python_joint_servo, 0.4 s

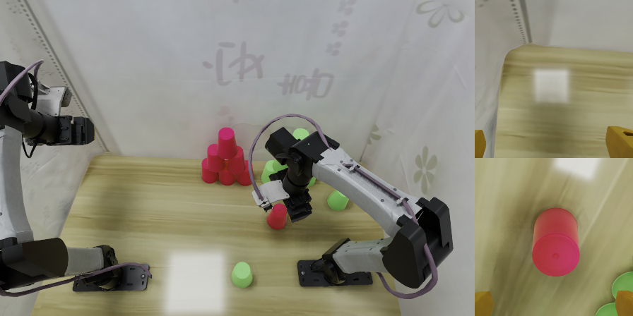R joints 35 75 62 -76 -6 -75, 160 -173 139, -4 11 -99, 94 35 0, 77. L joints 13 76 98 -84 7 11, 272 355 310, 49 0 -87, 2 -100 1, 74. Camera -155 -40 860, 54 -1 -84, -2 -100 0
right.servo_j([0.614, 1.304, 1.089, -1.331, -0.110, -1.301])
right.gripper.move(0.077)
left.servo_j([0.234, 1.327, 1.711, -1.462, 0.120, 0.188])
left.gripper.move(0.074)

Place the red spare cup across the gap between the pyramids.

right.servo_j([0.619, 1.309, 1.019, -1.252, -0.111, -1.291])
right.gripper.move(0.072)
left.gripper.move(0.075)
